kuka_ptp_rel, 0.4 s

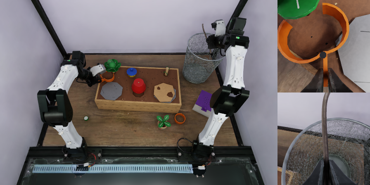R joints -15 116 129 -54 -23 -18, 531 -380 331, 78 19 -60, 22 -97 -2, 6. L joints 0 104 85 -54 27 55, 400 237 144, 28 -45 -85, -85 -52 0, 5. Camera -177 4 938, 53 0 -85, -1 -100 0

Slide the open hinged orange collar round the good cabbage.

R: PTP_REL {A1 -0.01, A2 0.40, A3 0.81, A4 -0.61, A5 0.16, A6 0.03}
R: GRIP(0.0)
L: GRIP(0.0)
